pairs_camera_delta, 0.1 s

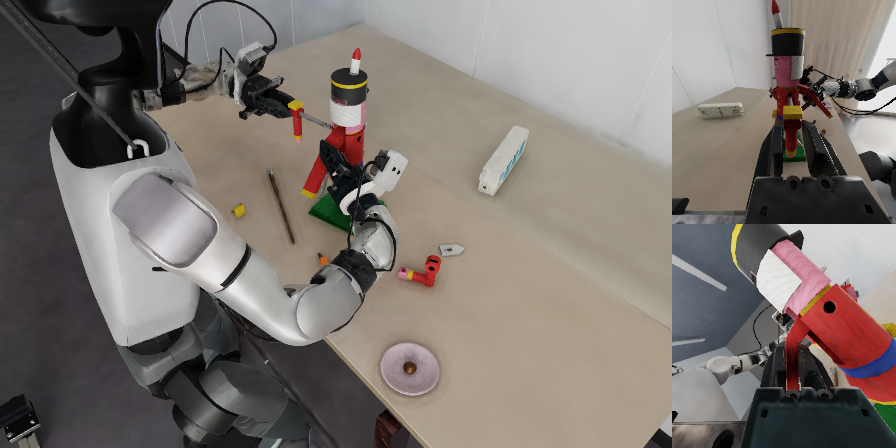R -15 -120 795, -48 -81 35, 44 12 89, 11. L -77 -198 872, 79 43 -44, -61 56 -56, 19. Camera 624, 0 -73 -69

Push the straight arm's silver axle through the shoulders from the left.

R: position x=+0 y=+0 z=+0 rotation rx=+0.1 ry=+0.1 rz=+0.0 grip=-11 | L: position x=-1 y=+1 z=-3 rotation rx=-0.2 ry=-0.4 rz=-1.0 grip=-13
